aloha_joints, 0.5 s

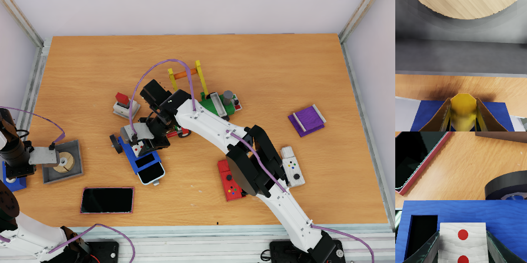R joints 45 145 125 -52 -44 -65, 296 166 55, -35 64 -69, 88 48 0, 36. L joints 31 102 60 -47 -15 103, 237 500 32, -11 23 -97, -95 -32 3, 20. Camera 0 -3 863, 40 -1 -92, -1 -100 1
[0.536, 1.773, 1.053, -0.828, -0.256, 1.798, 0.21, 0.786, 2.537, 2.176, -0.899, -0.766, -1.138, 0.39]

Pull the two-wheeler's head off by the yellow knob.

[0.553, 1.793, 1.039, -0.772, -0.242, 1.797, 0.09, 0.786, 2.537, 2.176, -0.899, -0.765, -1.138, 0.22]
